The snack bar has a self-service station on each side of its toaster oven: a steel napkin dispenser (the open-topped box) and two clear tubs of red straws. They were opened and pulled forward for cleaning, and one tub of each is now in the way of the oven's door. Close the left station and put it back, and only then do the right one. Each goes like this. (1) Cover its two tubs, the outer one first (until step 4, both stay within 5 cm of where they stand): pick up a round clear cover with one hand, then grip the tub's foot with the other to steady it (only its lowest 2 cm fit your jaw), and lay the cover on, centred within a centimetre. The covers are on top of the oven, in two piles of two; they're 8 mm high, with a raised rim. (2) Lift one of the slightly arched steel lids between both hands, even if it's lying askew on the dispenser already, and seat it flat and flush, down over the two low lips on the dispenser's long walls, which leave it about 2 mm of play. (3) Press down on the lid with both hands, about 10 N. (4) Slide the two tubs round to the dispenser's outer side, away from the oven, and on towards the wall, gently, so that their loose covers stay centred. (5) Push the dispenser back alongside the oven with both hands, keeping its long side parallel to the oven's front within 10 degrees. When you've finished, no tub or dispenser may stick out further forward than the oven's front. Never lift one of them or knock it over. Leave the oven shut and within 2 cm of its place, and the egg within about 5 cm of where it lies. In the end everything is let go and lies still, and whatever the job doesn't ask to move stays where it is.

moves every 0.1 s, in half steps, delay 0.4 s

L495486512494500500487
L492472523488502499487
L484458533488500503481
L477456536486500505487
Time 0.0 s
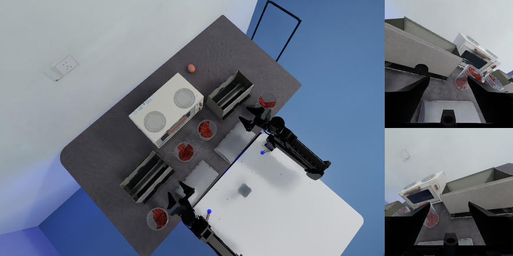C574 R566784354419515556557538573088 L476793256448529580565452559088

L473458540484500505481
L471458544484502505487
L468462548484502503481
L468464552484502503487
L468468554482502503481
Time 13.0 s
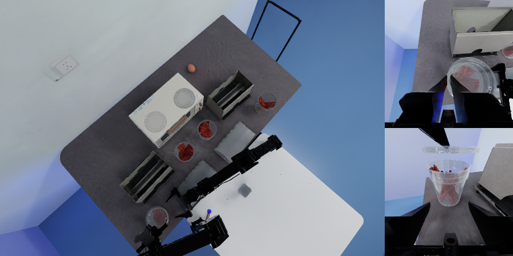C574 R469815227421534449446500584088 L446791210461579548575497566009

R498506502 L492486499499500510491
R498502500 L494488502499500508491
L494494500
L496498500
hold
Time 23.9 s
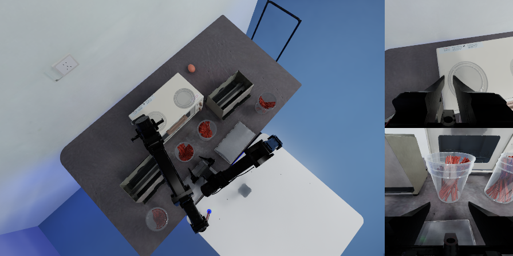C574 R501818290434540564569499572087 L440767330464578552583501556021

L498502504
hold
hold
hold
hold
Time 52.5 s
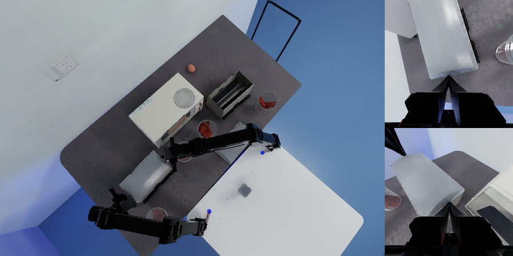C574 R460788293424564492488499599000 L419786247505588547545541420000

R496490494
R497490492
R497490492
R496490494
R496490494
R497490492
R494488494 L500498502
R494486494 L500498504
R494490494 L500502504
R496498494 L500508502
R497504492 L502512502
R497508492 L502514502
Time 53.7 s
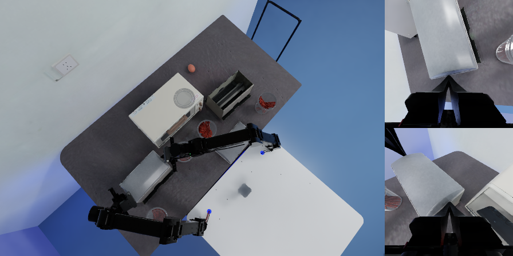C574 R459787293424564492488499599000 L419786247504588548544541420000

R496510494 L500514504
R497512492 L500514504
R497506492 L500510504
R497500492 L500508504
R499500492 L502506502
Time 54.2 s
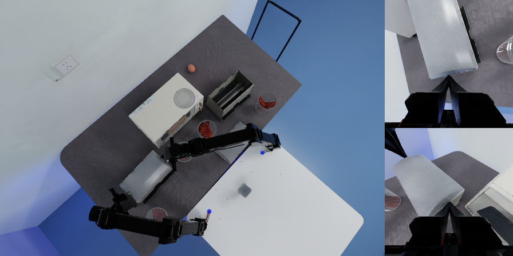C574 R459789293424564492488499599000 L419789247504588548545541420000

R499502492 L502506502
R499500492 L502504502
R499500492 L502504502
R499500492 L502504502
R501502492 L502504502
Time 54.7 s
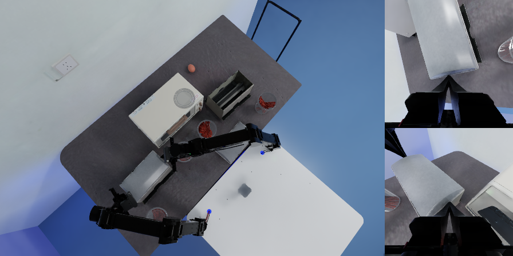C574 R459790293423563492489499599000 L419789247504588548544541421000

R501502492 L502504502
R499500492 L502504502
R499500492 L502504502
R501500492 L502504502
R501502492 L502504502
R501502492 L502504502
R506500498 L494504494
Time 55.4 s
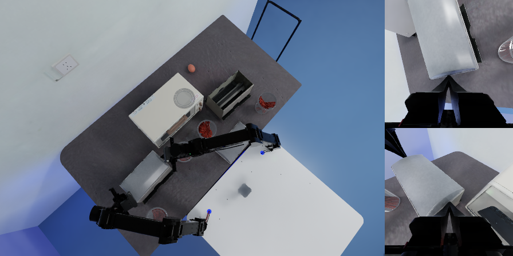C574 R459790293423563492489499599000 L419789247503588548544542421000

R512500505 L485504483
R517500511 L478502474
R516498523 L471500464
R514492531 L471492462494500506500
R511488539506510496500 L471486460489498507500
R507490541508510495500 L477486464483488509500
R501492542511512493500 L482490467477480508500
R499500540511514491500 L486492473471470510500
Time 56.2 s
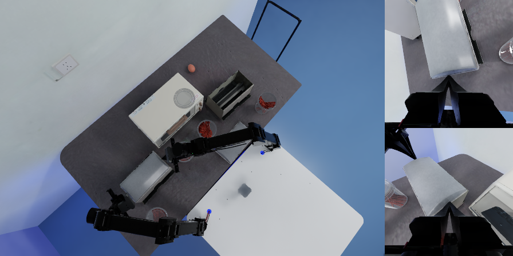C574 R461787291422560484482503598000 L418788247508585553545544422000

R497510540511514491500 L486492479467464512500
R493518536511512491500 L485496483465458509500
R492518533511512491500 L485498485465454509500
R490518529513512491500 L487500485465452509500
R488522527513512491500 L487498489465450509500
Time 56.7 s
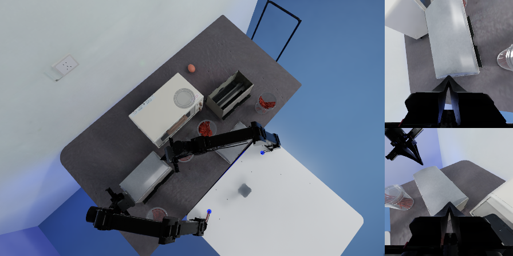C574 R460780288420557479478504597000 L420781250505587550554540426000

R488526527511512491500 L485500487469452510500
R490528531511512491500 L481502485471456510500
R491528535511514491500 L475502480475462512500
R493526538511514491500 L474502478477466512500
R495528540511514491500 L472502478481472515500
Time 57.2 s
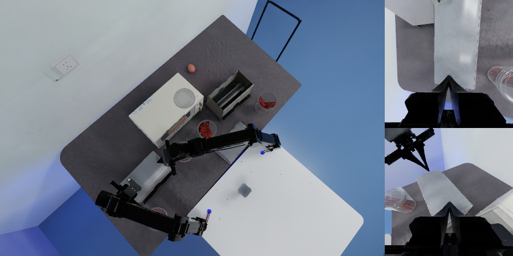C574 R455778284420555476474504597000 L427780256498594535575525438000

R497528540511514491500 L470502476481476515500
R497530540511514491500 L468500478483478515500
R497528540511516491500 L468500478483478515500
R495528540511516491500 L466502477483478515500
R497526544513516491500 L462500473485482517500
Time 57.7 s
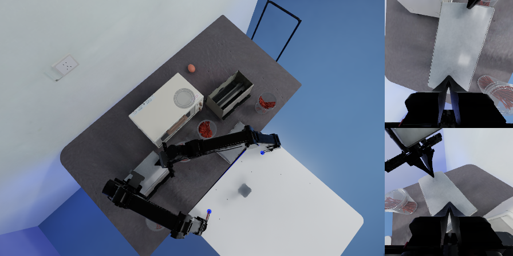C574 R453778282420555474472504596000 L431781259497596526586516451000

R500528548513516489500 L458498471487488519500
R502528550511518489500 L456498469487490519500
R502528550511518489500 L456498471489492519500
R502528548511518489500 L456496471489492519500
R502528550511518489500 L456496471489492519500
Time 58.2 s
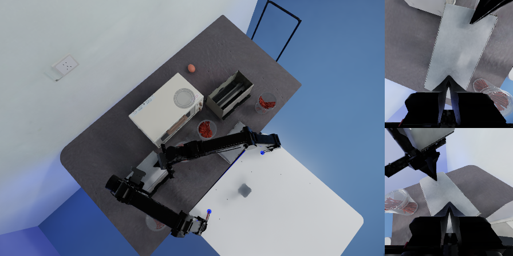C574 R452779280420554473471504596000 L433782261497597523589513457000

R501520542511514493500 L464496475489494515500
R500510528506510496500 L477498482491496509500
R501506512504506498500 L489500489496498506500
R502504506 L494502494
R502502502 L496500496
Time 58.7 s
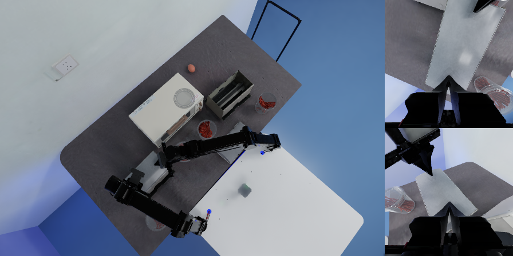C574 R452781285421558479475502597000 L429782258491598519590516459000

hold
hold
hold
hold
hold
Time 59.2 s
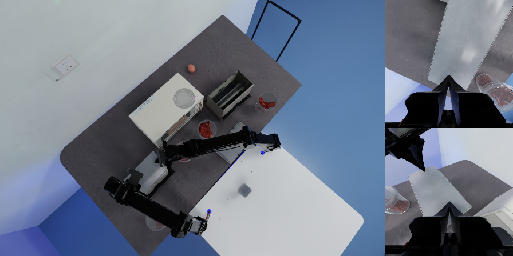C574 R452782286421559482477500597000 L428782257489598517590517460000

R502514502 L498514500
R502524504 L496526498
R498520504 L496524498
R498514504 L498516498
R502520502 L500512498
R504524502 L502516496
R504530502 L502520494
R506534502 L505524492
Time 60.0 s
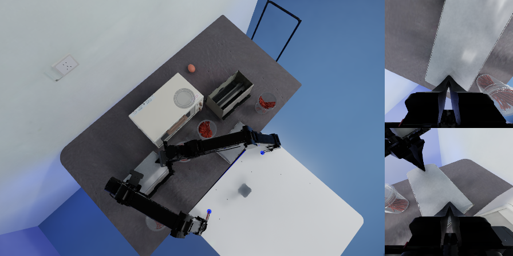C574 R453785286421558482478500597000 L427785257488598517590518460000

R508540503500500494500 L505528492
R508542505501500492500 L505528490494500494500
R508540503501498490500 L505526492494500494500
R508540503503498488500 L505526492494500494500
R510540503503500486500 L505526492494500494500
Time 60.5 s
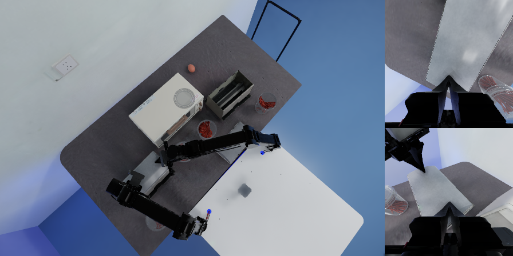C574 R453785286418554482478500598000 L427785256485597520589522460000

R510540505503500488500 L505526492494500494500
R510538503501500488500 L505526492492500493500
R510538503501500488500 L505526492493500491500
R510536503501500488500 L505526492493500491500
R508536503503500488500 L504526494494500494500
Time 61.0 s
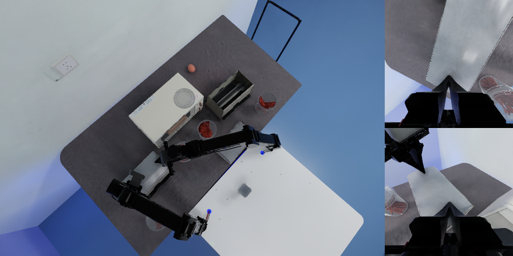C574 R452785286418553481478500598000 L427785256485597521589523460000

R508532503503500488500 L504526494494500494500
R510530503503500490500 L504526494494500494500
R510528503503500490500 L505526492495500492500
R510532503503500490500 L505526492493500491500
R510532503501500490500 L505526492492500493500
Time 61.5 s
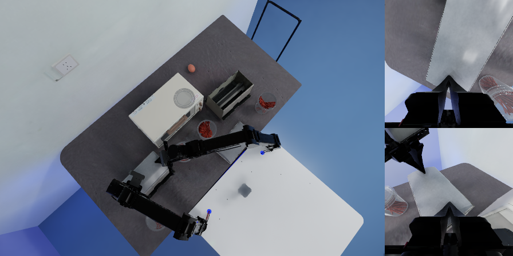C574 R452785286418554481478500597000 L427785256485597520589522460000

R510532503501500490500 L505526492494500494500
R510532503503500490500 L505526492494500494500
R508534503503500490500 L504526494493500491500
R510534503503500490500 L505526492493500491500
R510532503503500490500 L505526492494500494500
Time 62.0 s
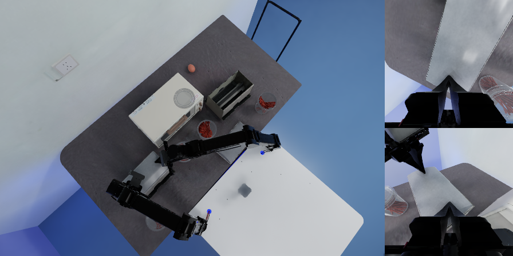C574 R452785286418553481477500597000 L427785256485597521589523460000

R510532503503500490500 L504526494494500494500
R510532503503500488500 L504526494492500493500
R510532503503500488500 L505526492493500491500
R510532503503500490500 L505526492493500491500
R510532503503500490500 L504526494494500494500
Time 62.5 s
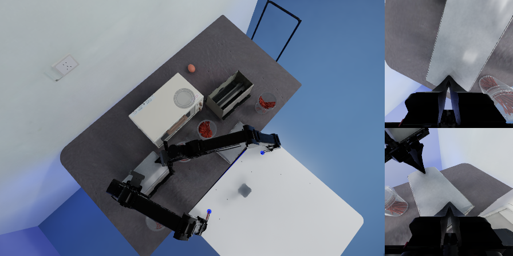C574 R452785286418553481477500597000 L427785256485597521589523460000

R510532503503500490500 L504526494494500494500
R510532503503500488500 L504526494494500494500
R510534503503500488500 L505526492492500493500
R510532503503500490500 L505526492492500493500
R506506502503500490500 L500504498493500491500
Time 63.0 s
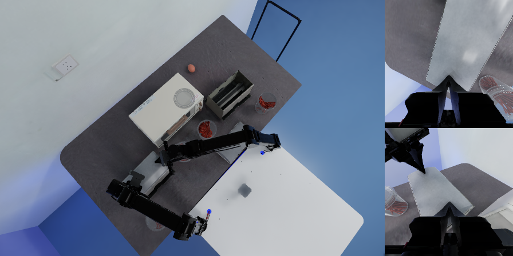C574 R452785286418553481477500597000 L427785256485597521589522460000

R502482500503500490500 L496484506493500491500
R504464500501500492500 L498468502494500494500
R504446500 L506452502
R510442503498502504500 L514464479502498498500
R516440505497504512500 L521484457506496498500
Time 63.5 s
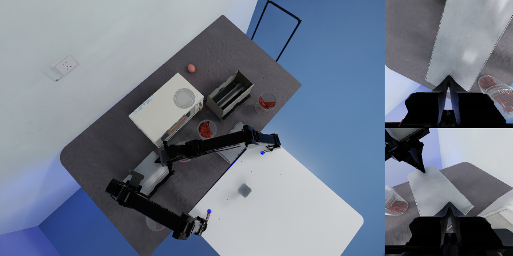C574 R452785286420557481477500597000 L426785256487598517590519460000

R523444508497508518518 L523494439510494501518
R525446508494510522518 L523496438514496503518
R508448503494506522513 L513500463510498501512
R508450503494506522519 L513502463512498501519
R520458507495508520518 L520506451514498501518
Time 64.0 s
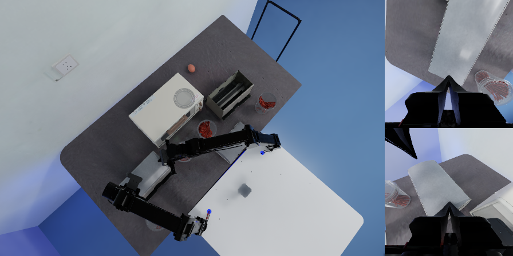C574 R459783288425564484479500598004 L429777249486597519591520464005

R516456505493508520510 L518502451512496503509
R516452505492508521519 L518504453514498503518
R521456508494510522518 L522508447516496501518
R518458505494510522511 L520506449514496501510
R518456505494510524520 L521506453516496503519
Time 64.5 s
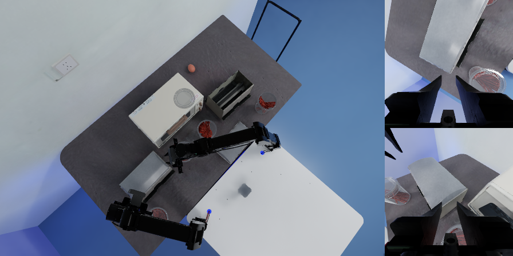C574 R466783290422561487483500599034 L433777236483595526593524471034

R525460508494510524518 L526508446518496501518
R521458508494510522510 L524506452516496501509
R521458508492510523519 L527510456516496501518
R529462510492510523518 L532514452518494501518
R521462508494510522511 L527512460516496499510
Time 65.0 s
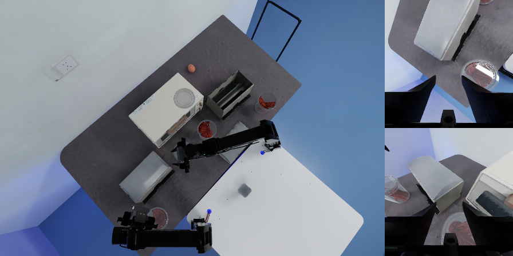C574 R476785292419558491489500599069 L438779222480591536594528480069

R521460508494510524500 L529514462518496499500
R531466510494512524500 L535518456522494500500
R521464508494510522500 L531516464518494499500
R523466508494512524500 L530522470520494499500
R531472510496512524500 L535530466526490500500
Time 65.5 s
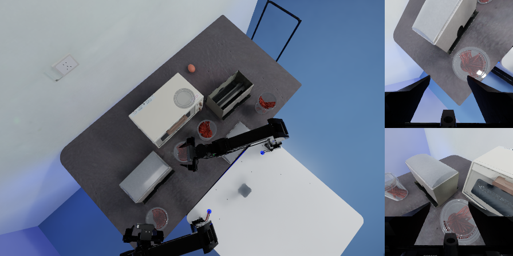C574 R485788295416554496495500600087 L444782209476587544594531490087

R521468508496510522500 L528524476520492497500
R520468507494512524500 L525528486522492500500
R529476508494514526500 L529540484528488500500
R536490507496514524500 L533554484534484497500
R530492506496514526500 L529556494536484499500
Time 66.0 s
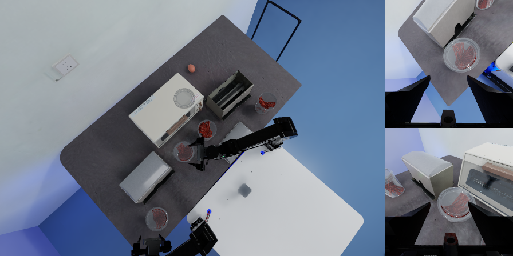C574 R495792298414551503502499600087 L451789198473580554595530504087

R520500503496514526500 L526556502538482499500
R512506499496514526500 L526558506538480497500
R504518494496514524500 L523556512538482497500
R498524494494514526500 L521554514538484497500
R492498495492510523500 L513530511524490500500
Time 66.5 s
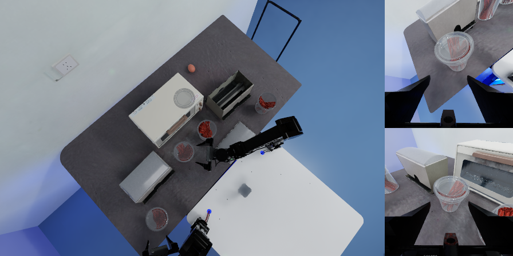C574 R505799299411545511511497599087 L458802195466565569594524524087

R488496493492508523500 L511526513524490500500
R485504491492508523500 L511528515528488498500
R491512491495508520500 L513528515526490496500
R486498493493508520500 L509520515522490496500
R482488495492506521500 L507516517522492496500
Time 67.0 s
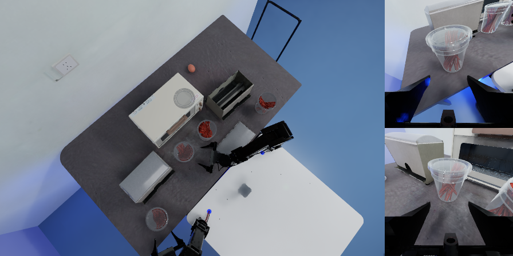C574 R508812299411541518518495598087 L463813197459549577591515539087

R482488495493506520500 L505512516520492497500
R482482493493504520500 L503508514518494497500
R482478493493504518500 L503504512514494497500
R478472496493504518500 L501502514510496499500
R474470498493502516500 L497500516508498499500
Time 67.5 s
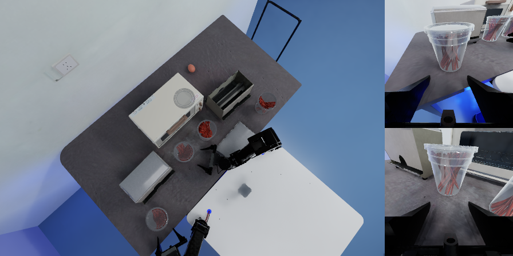C574 R509823298410538523522494597087 L465820199454536581588504548087

R474470500493502516500 L495500518506500498500
R472470498493502516500 L495500520
R474470496493500516500 L497500518506500496500
R480466495493500516500 L499498512506498496500
R484466493493500514500 L501496508506498496500
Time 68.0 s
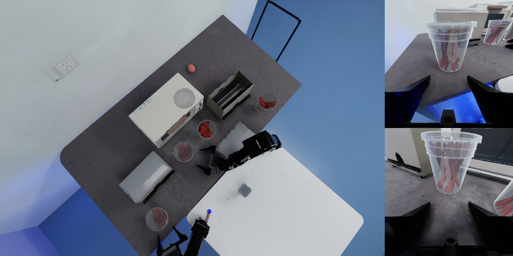C574 R507826299410537524524494597087 L464822201452532582587503550087

R486466493493500514500 L503494508506500496500
R486466493493500514500 L503494508506500496500
R486466493493500514500 L503492508506500496500
R486466493495500514500 L503492508506500496500
R488472493495500510500 L502494506506500496500
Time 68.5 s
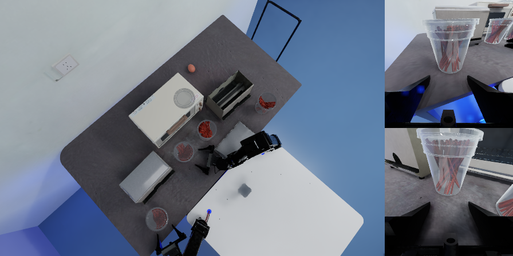C574 R505826299410536524524495597087 L463823202452532582587503550087

R494484498498500506500 L502496504
R498492500
hold
hold
hold
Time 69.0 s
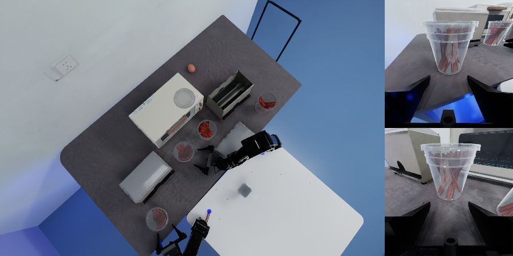C574 R504822298408532523524499597087 L463822203452531582587501550087

R484504505 L493504514
R469508510 L486506527
R459510511 L480510533
R461510511 L478510530
R475508506 L485508515
R480508503 L485504513
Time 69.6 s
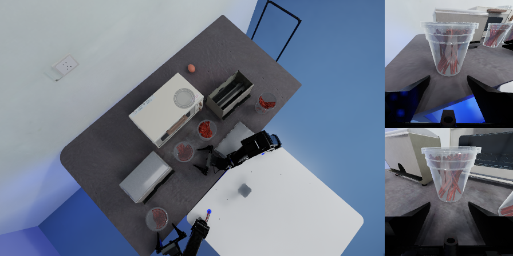C574 R501823298408532523524500597087 L463822206453530583587499549087

R476508504 L485504517
R475506506 L482502521
R486504505 L487502509
R488506503 L490502505
R486506503 L489502509
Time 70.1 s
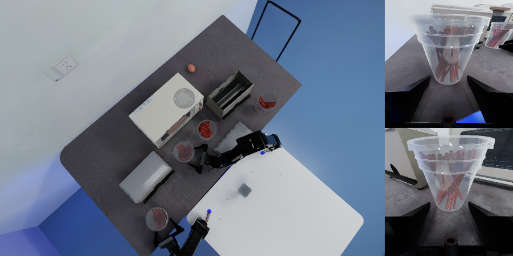C574 R494824301408531523525500597087 L459823212453530583587499549087

R484506503 L489502511
R486504503 L487502509
R486506505 L487502509
R488504503 L489502507
R494504502500498498491 L492502501498498504491
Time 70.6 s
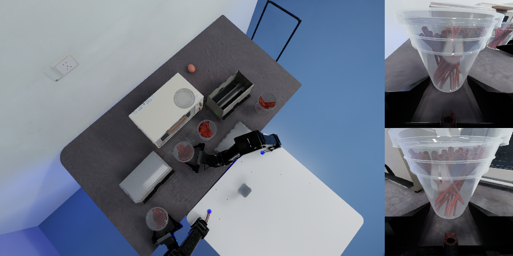C574 R490824302408531524525500597087 L457823216453530583587499549087

R498504500500498498491 L494502498498498504491
R500504500500500498492 L494502498498500504492
R500504500500500498492 L496502498496500504492
R500504500500500498493 L496502498496500504492
R500504500 L498502498
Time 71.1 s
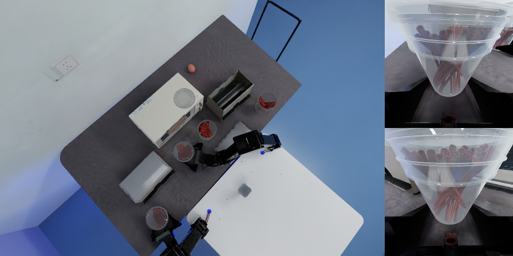C574 R488825302408532523524500597086 L456824217453530583587499550086

hold
hold
hold
R502504500
hold
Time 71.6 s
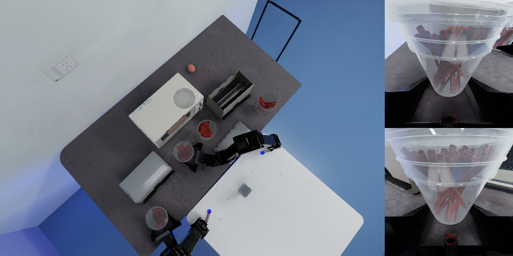C574 R488825302408532523524500597086 L456824217452531582586499551086

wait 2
R500506500 L500504498
R500508500 L500508498
R505508488500496500490 L482508497
R508508479500494498490 L464504495
R511508463500490498490 L446504494
R514508451500486498490 L435504489
R516508445500484498490 L428504491
R514506443500484498490 L425504490
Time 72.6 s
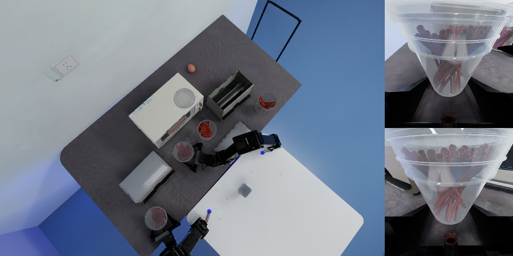C574 R488825301408531523524500597086 L453824217452530583586500550086

R511508459500488498490 L452504494502498494490
R511506459500488498490 L454504499502498494490
R512506451500486498490 L442504504503500492490
R509508457500488498490 L454506503
R507506454500486498490 L453506507
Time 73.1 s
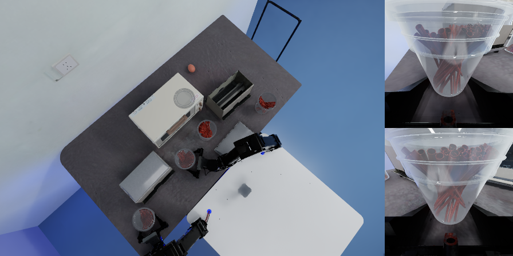C574 R490825291406531514515500599086 L436823215452530582587504549086

R508506450500484498490 L443506514503498492490
R507506458500486498490 L455504511
R503506456500486498490 L453504513
R500506450500486498490 L444506520502498494490
R495506437500482498490 L430504529
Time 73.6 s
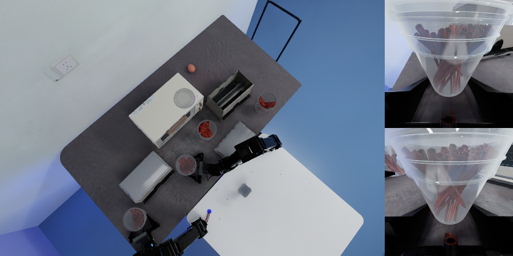C574 R491825282405531507507500600086 L425824217453530583587500549086

R491506437500480498490 L430504531
R493506463500486496490 L458506519500496494490
R489506463502488496490 L460506523500496494490
R481506456502486498490 L450506530503496492490
R489506465500488498490 L460504525502496494490
